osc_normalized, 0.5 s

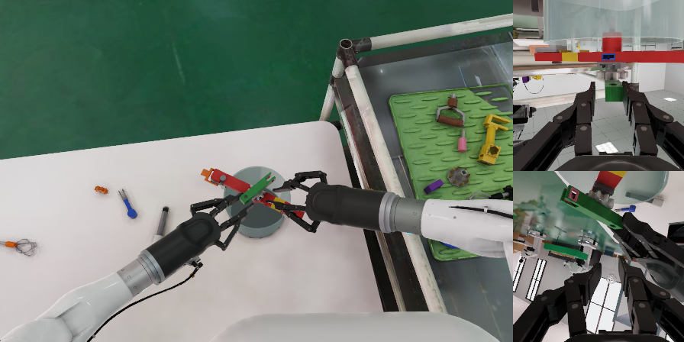R 522 -37 247, 31 80 -51, -95 19 -26, 20. L 534 28 172, 64 -72 -26, 75 67 0, 28. Camera 235 -3 1037, 40 1 -92, 2 -100 0

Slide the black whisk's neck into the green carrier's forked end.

[0.000, 0.000, 0.000, 0.000, 0.000, 0.000, 0.57, -0.053, 0.062, 0.021, 0.000, 0.000, 0.000, 0.40]
